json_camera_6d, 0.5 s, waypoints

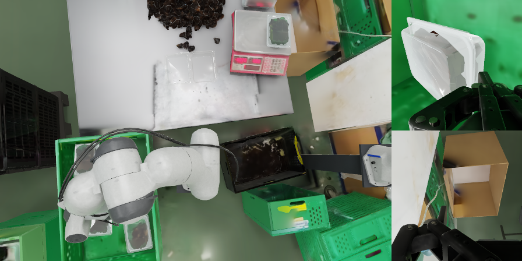R 984 -232 893, -9 -37 92, -100 0 -10, 88. L -532 229 1093, -29 -48 83, 1 86 50, 0. Camera 1165, 9 -10 -99
{"right": {"position": [0.984, -0.232, 0.893], "rotation": [-0.041, 0.929, 0.368, -0.995, -0.004, -0.100], "gripper": 0.088}, "left": {"position": [-0.532, 0.229, 1.093], "rotation": [0.957, -0.149, 0.247, 0.005, 0.865, 0.503], "gripper": 0.000}}

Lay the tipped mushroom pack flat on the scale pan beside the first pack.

{"right": {"position": [0.984, -0.232, 0.893], "rotation": [-0.041, 0.929, 0.368, -0.995, -0.005, -0.100], "gripper": 0.088}, "left": {"position": [-0.526, 0.200, 1.067], "rotation": [0.974, -0.141, 0.177, 0.013, 0.817, 0.577], "gripper": 0.000}}
